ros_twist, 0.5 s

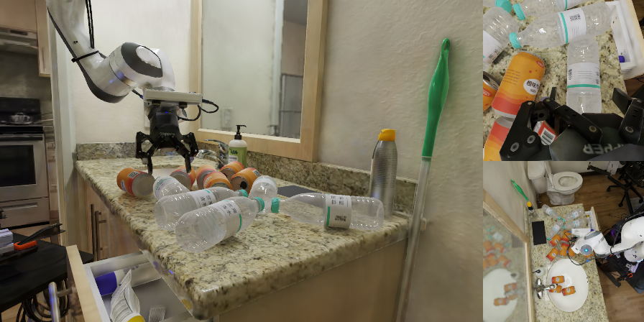R 286 -419 74, -35 -40 -85, -76 65 1, 84. Camera -294 -838 211, 92 38 -15, 38 -92 3

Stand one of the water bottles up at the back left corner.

twist: {linear: {x: -0.009, y: -0.010, z: -0.051}, angular: {x: 0.00, y: 0.00, z: 0.00}}
gripper: {position: 0.084}
